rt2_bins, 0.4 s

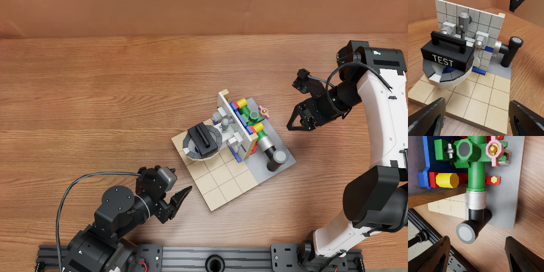R 317 -205 210, -8 45 -89, 44 -78 -44, 55. L 172 91 202, 60 -69 -40, -71 -69 14, 60. Camera 25 33 888, 36 0 -93, 0 -100 0

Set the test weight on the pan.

1 128 128 128 128 128 128 103 128 128 128 128 128 128 91
